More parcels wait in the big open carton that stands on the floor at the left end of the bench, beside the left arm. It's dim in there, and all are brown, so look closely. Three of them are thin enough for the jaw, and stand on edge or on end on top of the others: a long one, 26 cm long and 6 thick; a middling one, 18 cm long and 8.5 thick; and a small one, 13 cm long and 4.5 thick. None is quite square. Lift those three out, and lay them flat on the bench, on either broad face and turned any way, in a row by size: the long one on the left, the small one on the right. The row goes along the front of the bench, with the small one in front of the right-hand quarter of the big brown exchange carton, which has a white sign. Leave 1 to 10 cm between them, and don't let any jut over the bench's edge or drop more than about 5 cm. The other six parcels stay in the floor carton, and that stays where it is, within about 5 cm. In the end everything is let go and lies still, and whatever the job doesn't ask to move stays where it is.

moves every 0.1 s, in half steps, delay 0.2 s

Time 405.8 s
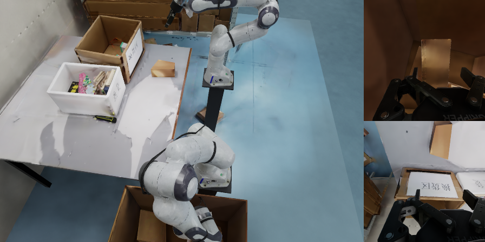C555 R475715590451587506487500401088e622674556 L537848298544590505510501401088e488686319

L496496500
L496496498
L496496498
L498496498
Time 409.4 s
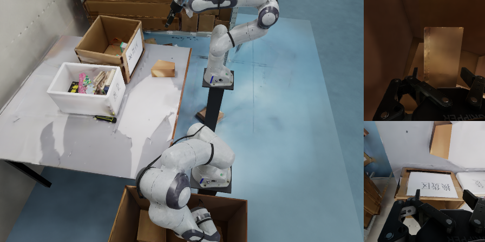C555 R475715590451587506487500401088e622674556 L536858299543590505511500401088e483697316

hold
L500492500
L498490500
L498490500
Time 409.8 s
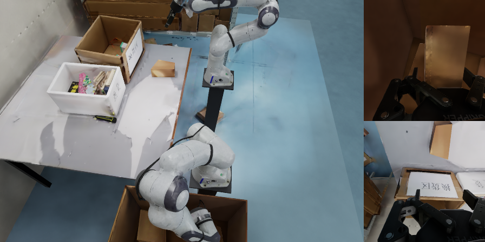C555 R475715590451587506487500401088e622674556 L537861299544590505512500401088e482701315

L498490500
L498490500
L498490500
L498490500
L498492500
L500492502
L502494504
L504494506
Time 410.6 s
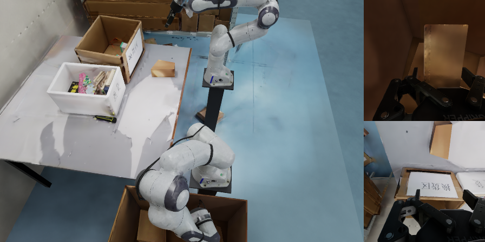C555 R475715590451587506487500401088e622674556 L536861299543590504511500401088e482700315

L504496506
L502498504
hold
hold
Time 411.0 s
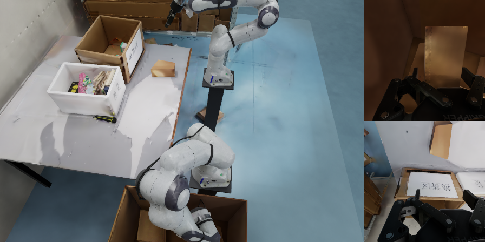C555 R475715590451587506487500401088e622674556 L536860299543590505512500401088e483700315

hold
L500500500500500500460
L500500500500500500460
L500500500500500500460
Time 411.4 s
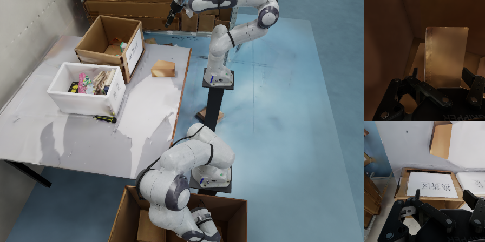C555 R475715590451587506487500401088e622674556 L537860299543590505512500401088e483699315

L500500500500500500460
L500502500502500500460
L500502502502500500460
L500502502502500500460
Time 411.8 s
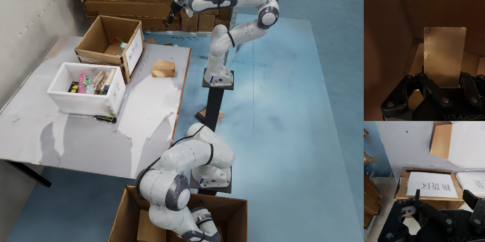C555 R475715590451587506487500401088e622674556 L536860299543590505512500401058e483699315

L500502502502500500460
hold
hold
hold
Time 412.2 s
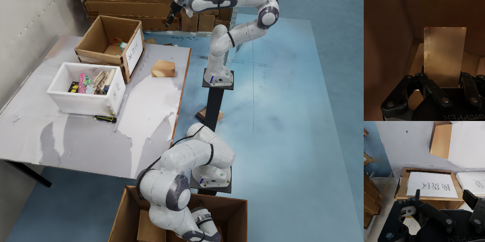C555 R475715590451587506487500401088e622674556 L537860299543590505512500401058e483699315

hold
L498492498
L498480498
L498444498
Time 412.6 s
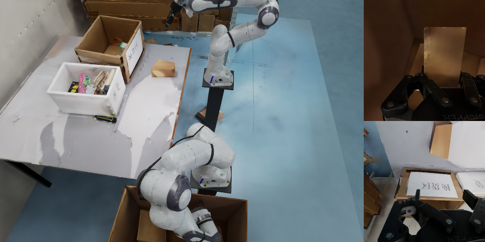C555 R475715590451587506487500401088e622674556 L537860300544590506513500401058e484698315

L498410498
L494362498
L492326500498500502490
L478304505498500502490
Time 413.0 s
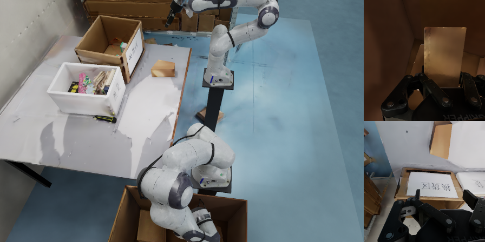C555 R475715590451587506487500401088e622674556 L536855299545589506511501401058e487692317

L463298512500500502490
L441302517500502502490
L427310518
L413316517500502506490
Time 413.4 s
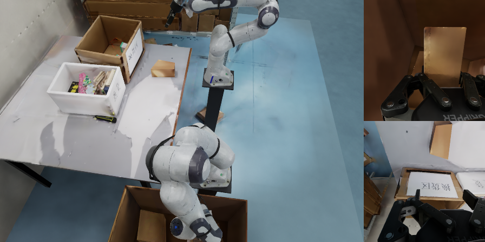C555 R475715590451587506487500401088e622674556 L536830297548588507511502401058e500668330

L407320513500502506490
L399324513500500508490
L393328516502500508490
L385332516502500508490
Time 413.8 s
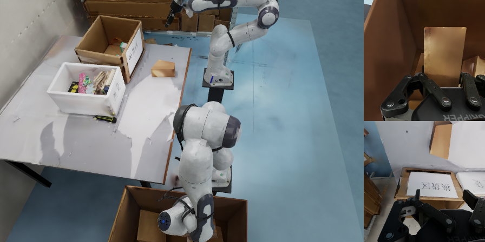C555 R475715590451587506487500401088e622674556 L527803298550586506509502400058e523649352

L380334512502500506490
L377336514504502506490
L375338519504502506490
L371344531508504506490
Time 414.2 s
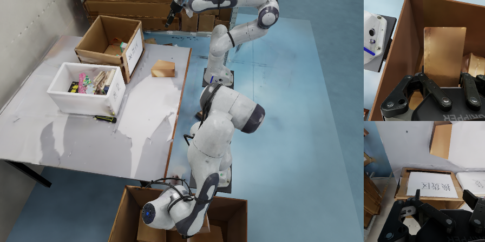C555 R475715590451587506487500401088e622674556 L514779301550586507508503400058e543646366

L368348543508504506490
L369360561512504505490
L370370577514506505490
L377392601518506505490
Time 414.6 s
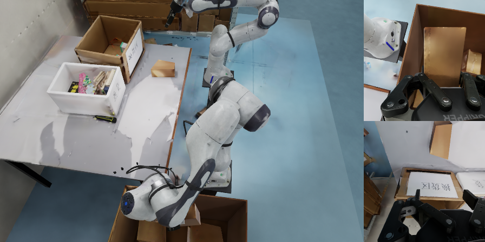C555 R475715590451587506487500401088e622674556 L500756306550586509507507400058e549647371

L382408618520508505490
L391434642524508507490
L400452659526506507490
L411474675526504507490
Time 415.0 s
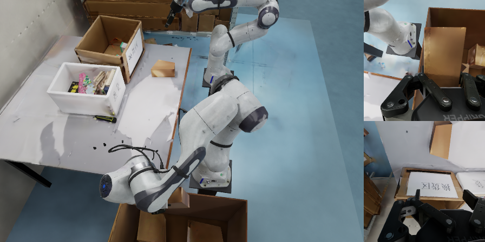C555 R475715590451587506487500401088e622674556 L486740321551585515503516401058e548647371

L421486682528504507490
L430498688528504505490
L440508691530502504490
L448518693532502502490
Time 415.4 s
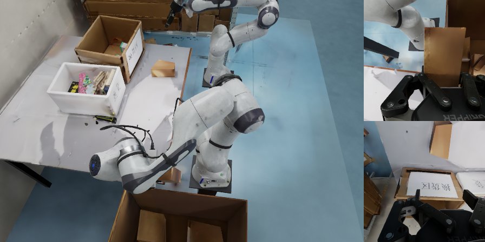C555 R475715590451587506487500401088e622674556 L476736346551582525497531405058e547647371

L452524695536500502490
L452528695538500502490
L450532695540498500490
L448536695542498498490
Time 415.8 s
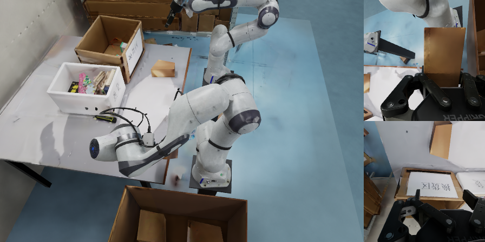C555 R475715590451587506487500401088e622674556 L472737373552577537493548412058e546646371

L446538695544498496490
L446542697546500494490
L446544697548500494490
L448548697546500492490
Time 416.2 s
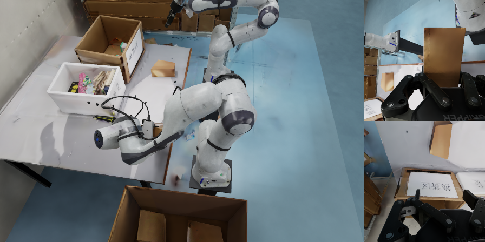C555 R475715590451587506487500401088e622674556 L470740401553567552492565425058e542646371

L450552697544500492490
L452558695540498492490
L452560697538498492490
L452564697532496492490
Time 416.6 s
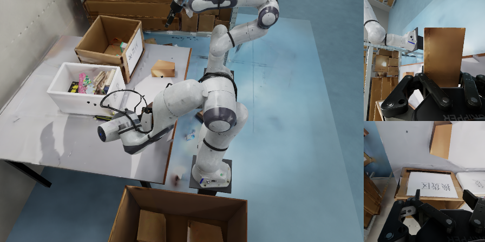C555 R475715590451587506487500401088e622674556 L468745428557552564492581442058e530646373

L452568697528496493490
L454576699524496495490
L456580699520496495490
L460588698518494495490
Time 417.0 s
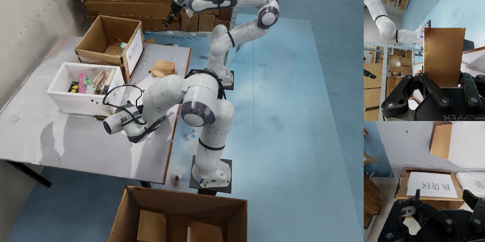C555 R475715590451587506487500401088e622674556 L467752454558539571493589456058e515648379

L462594698516492495490
L466602692514492495490
L468610686512492495490
L470618664512492495490
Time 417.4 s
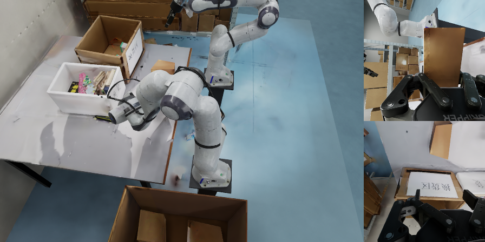C555 R475715590451587506487500401088e622674556 L466761480559533574493593464058e501654389

L473622642510490495490
L476620609508490496490
L478614583506490496490
L479592563504490496490
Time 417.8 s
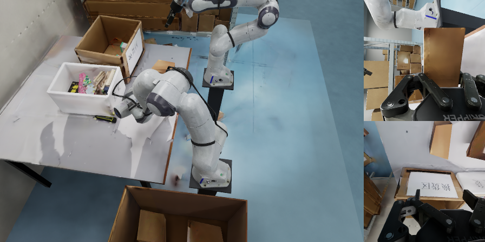C555 R475715590451587506487500401088e622674556 L465773500559529576493595470058e489664399

L481574551502490496490
L484552541500490496490
L486540537498492496490
L490532533498492496490
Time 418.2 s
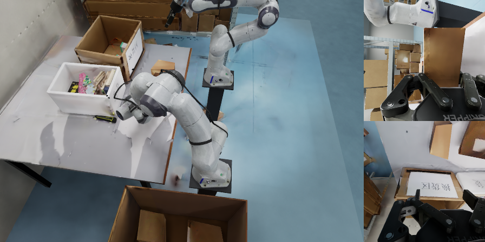C555 R475715590451587506487500401088e622674556 L464783505559526577494596472058e482672404

L492532530498492496490
L493532528496492496490
L493534528496492496490
L495532526496492496490
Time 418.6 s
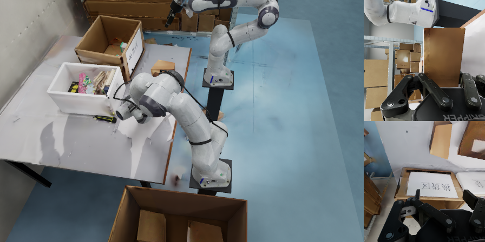C555 R475715590451587506487500401088e622674556 L463784506558526577493596473058e481673405

L495524518498494496490
L495512510
L494502502
L494494496
